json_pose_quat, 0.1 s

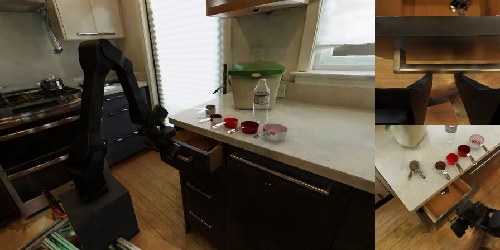R 337 78 -87, 45 -1 -89, -1 -100 1, 36. Camera -79 -473 351, 64 66 -40, 69 -72 -7
{"arm": {"position": [0.337, 0.078, -0.087], "rotation": [0.005, 0.973, -0.004, 0.229], "gripper": 0.036}}

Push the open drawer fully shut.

{"arm": {"position": [0.386, 0.078, -0.084], "rotation": [0.003, 0.958, -0.007, 0.286]}}
